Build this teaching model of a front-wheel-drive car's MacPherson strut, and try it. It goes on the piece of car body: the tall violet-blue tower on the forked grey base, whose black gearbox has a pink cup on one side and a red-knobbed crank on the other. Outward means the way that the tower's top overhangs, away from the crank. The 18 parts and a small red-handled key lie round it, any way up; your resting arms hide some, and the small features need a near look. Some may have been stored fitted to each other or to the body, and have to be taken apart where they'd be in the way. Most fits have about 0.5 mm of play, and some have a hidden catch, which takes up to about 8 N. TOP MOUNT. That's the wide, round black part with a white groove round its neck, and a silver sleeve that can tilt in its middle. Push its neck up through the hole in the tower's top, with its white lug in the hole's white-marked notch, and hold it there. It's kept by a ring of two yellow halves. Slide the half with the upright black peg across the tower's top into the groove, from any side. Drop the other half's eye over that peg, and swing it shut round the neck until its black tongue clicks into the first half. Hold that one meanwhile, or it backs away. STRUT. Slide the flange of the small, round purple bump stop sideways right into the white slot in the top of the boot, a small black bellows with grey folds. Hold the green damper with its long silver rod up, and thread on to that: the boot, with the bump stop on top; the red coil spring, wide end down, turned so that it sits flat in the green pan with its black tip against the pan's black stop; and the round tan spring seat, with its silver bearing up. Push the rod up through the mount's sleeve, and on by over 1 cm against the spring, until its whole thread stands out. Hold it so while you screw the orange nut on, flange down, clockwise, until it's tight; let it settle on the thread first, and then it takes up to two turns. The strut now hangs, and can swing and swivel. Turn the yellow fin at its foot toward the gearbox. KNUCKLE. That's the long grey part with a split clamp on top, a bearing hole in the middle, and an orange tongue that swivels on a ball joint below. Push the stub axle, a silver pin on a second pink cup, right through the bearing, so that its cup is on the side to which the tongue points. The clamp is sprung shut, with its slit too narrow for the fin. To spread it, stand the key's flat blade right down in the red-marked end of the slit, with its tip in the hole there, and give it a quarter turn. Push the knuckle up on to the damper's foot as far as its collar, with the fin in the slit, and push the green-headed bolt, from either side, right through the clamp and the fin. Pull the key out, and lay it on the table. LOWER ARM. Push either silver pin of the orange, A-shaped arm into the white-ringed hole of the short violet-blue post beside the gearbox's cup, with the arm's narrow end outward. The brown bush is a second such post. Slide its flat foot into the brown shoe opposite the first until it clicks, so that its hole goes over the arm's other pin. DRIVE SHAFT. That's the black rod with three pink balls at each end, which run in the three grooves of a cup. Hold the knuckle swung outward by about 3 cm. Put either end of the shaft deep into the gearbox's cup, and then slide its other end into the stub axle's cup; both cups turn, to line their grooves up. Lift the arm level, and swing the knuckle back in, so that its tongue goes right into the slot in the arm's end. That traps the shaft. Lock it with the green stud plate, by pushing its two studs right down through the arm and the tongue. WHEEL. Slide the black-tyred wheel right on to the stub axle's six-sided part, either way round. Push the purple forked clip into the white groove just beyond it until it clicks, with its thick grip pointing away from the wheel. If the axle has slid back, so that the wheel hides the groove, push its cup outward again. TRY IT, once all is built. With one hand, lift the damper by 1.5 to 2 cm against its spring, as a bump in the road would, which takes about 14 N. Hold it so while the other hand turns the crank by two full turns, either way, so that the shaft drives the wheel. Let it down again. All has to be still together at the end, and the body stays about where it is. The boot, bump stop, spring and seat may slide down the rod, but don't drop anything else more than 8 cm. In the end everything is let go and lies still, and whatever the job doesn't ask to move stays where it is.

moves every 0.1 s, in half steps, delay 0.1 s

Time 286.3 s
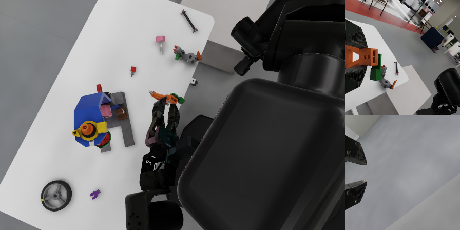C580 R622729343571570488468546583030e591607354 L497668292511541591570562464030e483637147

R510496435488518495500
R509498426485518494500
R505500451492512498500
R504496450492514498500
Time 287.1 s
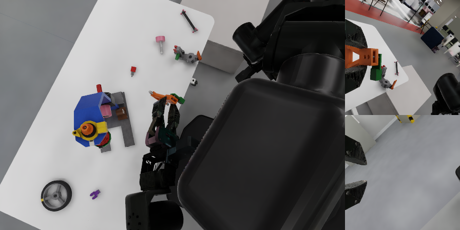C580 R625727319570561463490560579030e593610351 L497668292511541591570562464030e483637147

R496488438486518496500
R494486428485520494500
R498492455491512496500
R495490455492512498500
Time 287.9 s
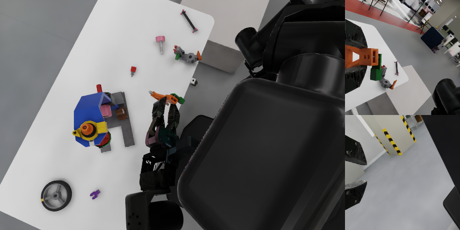C580 R622722296562548438511573568030e595614348 L497668292511541591570562464030e483637147

R484482443488516495500
R482476430485520494500
R488486458491512496500
R488486461489512497500
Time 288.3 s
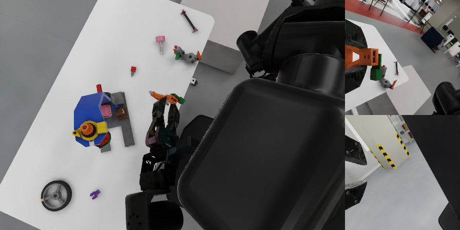C580 R619718285556541428521577560030e597615346 L497668292511541591570562464030e483637147

R480478447486518496500
R476474433485520494500e518514479
R474474437485520494500e519514476
R471472436483522494500
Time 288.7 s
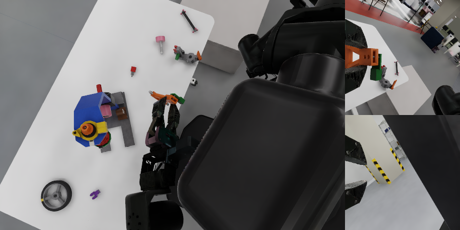C580 R615714274548532418530582549030e598617344 L497668292511541591570562464030e483637147

R473472444485520494500
R468472447485520494500
R463468445484522495500
R466472450484520495500
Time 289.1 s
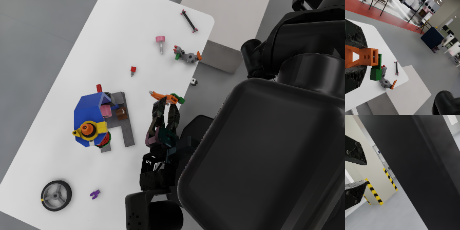C580 R609707262536520409540585534030e601620340 L497668292511541591570562464030e483637147

R465470453484520495500
R458468453484522495500
R462470460485520494500
R452464456483522494500
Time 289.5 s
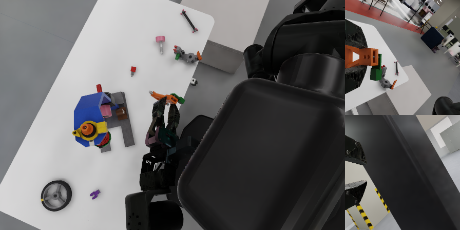C580 R601701252523507403547586518030e602622337 L497668292511541591570562464030e483637147

R440454449478528494500
R434448447477530492500
R434450452477530492500
R462472473486518496500
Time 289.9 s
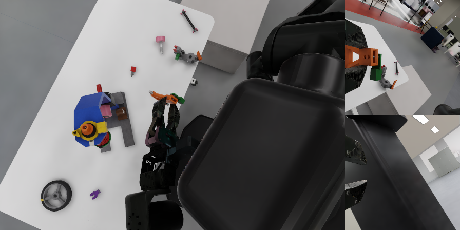C580 R588691242503491400553585494030e604625333 L497668292511541591570562464030e483637147

R491494491496506497500
hold
hold
hold
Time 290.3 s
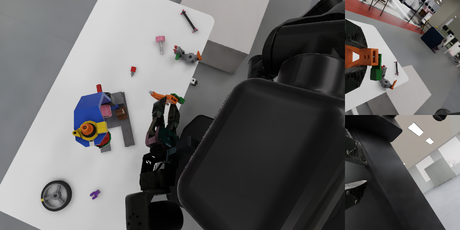C580 R585689240498487401554584488030e605626331 L497668292511541591570562464030e483637148

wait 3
L499498503502498499490e501502502
L493494508504494495490e502504503
L487488514505490488490e504508507
L477482520506484483490e504510511
L469476526510478481490e504514516
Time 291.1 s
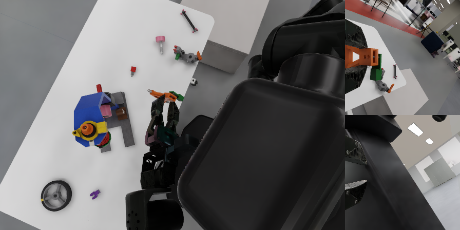C580 R585689240498487401554584488030e605626331 L495667294508538592576558470030e484638149

L464476527510474476490e508516518
L462480526508472473490e510518522
L456484524507468471490e511520524
L456488520506466469490e513520527
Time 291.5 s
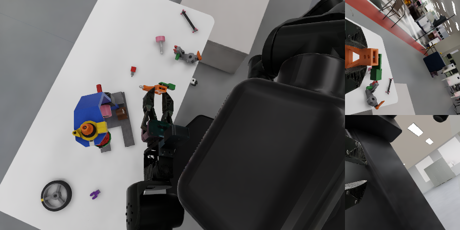C580 R585689240498487401554584488030e605626331 L488662300496532595590543489030e485641153

L460496515503468469490e513520527
L465504510500468468490e514520529
L470510508498468467490e517522531
L480514502494470469490e517522531
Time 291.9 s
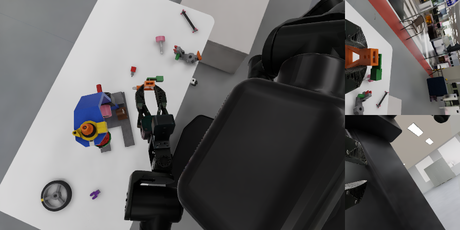C580 R585689240498487401554584488030e605626331 L480663302481534592597520513030e488646158

L490518499492474470490e517520531
L500518496492478473490e518518529
L505518493490482474490e518516529
L513514490489486476490e518514529
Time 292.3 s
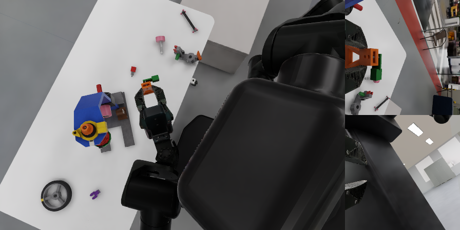C580 R585689240498487401554584488030e605626331 L480667301473545585595500530030e491649165

L515510490489486481490e517514527
L520508491490490483490e516512525
L523506492491494484490e514510522
L517502490493496488490e512508518
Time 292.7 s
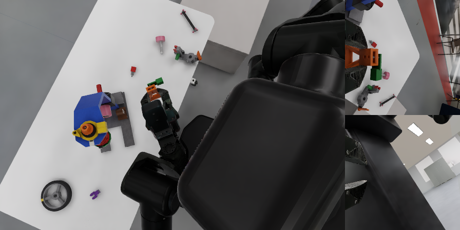C580 R585689240498487401554584488030e605626331 L484670299474556579592489538030e495652170

L514500492494498490490e510506515
L510500494496498493490e507504512
L503498498e502502508
Le500500504
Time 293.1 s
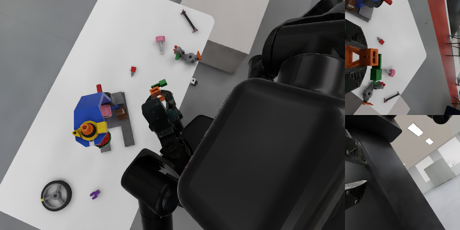C580 R585689240498487401554584488030e605626331 L487670297477560576590484540030e497653172

hold
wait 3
R482500505505502509500
R466500510509506516500
R443500516511510524500
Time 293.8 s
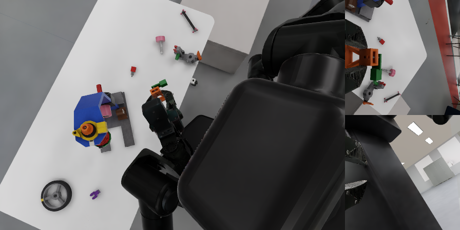C580 R583689240497490401551585489030e606625331 L487670297477560576590484540030e497653172

R431498516514512529500
R449496512510508522500
R458498514511508519500
R440500515514510524500
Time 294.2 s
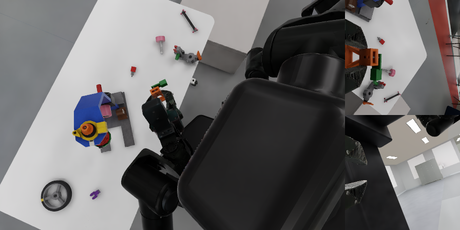C580 R572689243491497400535593494030e607621334 L487670297477560576590484540030e497653172

R455498514511508519500
R455498514511508519500
R442500514514510524500
R452498513511508519500
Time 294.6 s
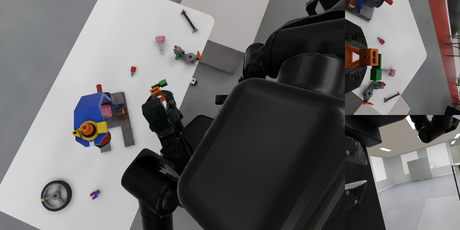C580 R561689246484503401520598500030e608619335 L487670297477560576590484540030e497653172

R455498514511508519500
R441498517515510526500
R458498514511506519500
R459496516511506519500e511494491
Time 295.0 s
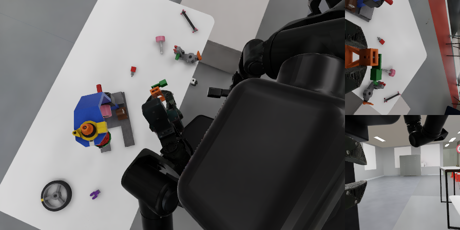C580 R550689249476508403505600507030e609617335 L487670297477560576590484540030e497653172

R444496522517510527500e517490489
R454492516513508520500
R461490517512508518500
R447490527518510524500
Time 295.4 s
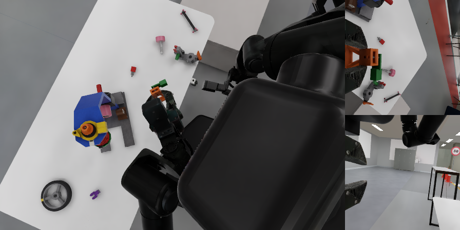C580 R540688252469513406492598517030e611615334 L487670297477560576590484540030e497653172

R462492519511506517500
R464490522514506517500
R449486533521510525500
R445478542524512528500
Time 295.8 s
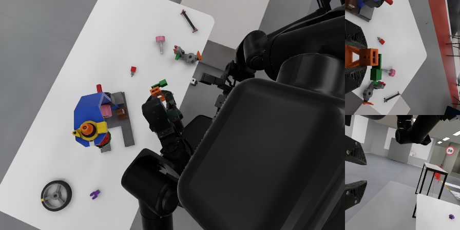C580 R531686258461519410479593529030e613612334 L487670297477560576590484540030e497653172

R452478545524512526500
R456474548525510525500
R457472551527510524500
R475480530515506515500e518486483
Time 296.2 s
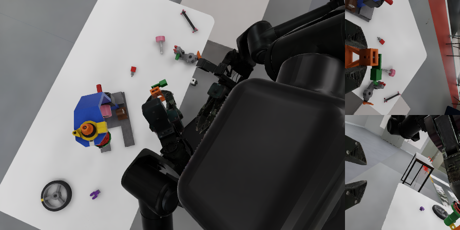C580 R521682268450527418465581547030e617607333 L487670297477560576590484540030e497653172

R479482532517508514500e521484479
R469474547524510519500
R478478535517506514500
R483478535517506511500
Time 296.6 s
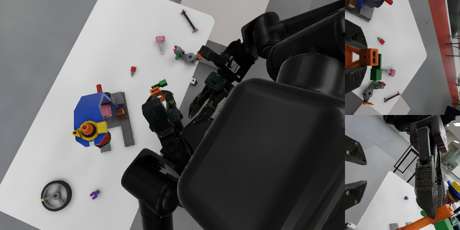C580 R515677276442532425460569560030e621603329 L487670297477560576590484540030e497653172

R475472550525510516500
R480474538519508514500
R483476539518506513500
R476470552523508517500
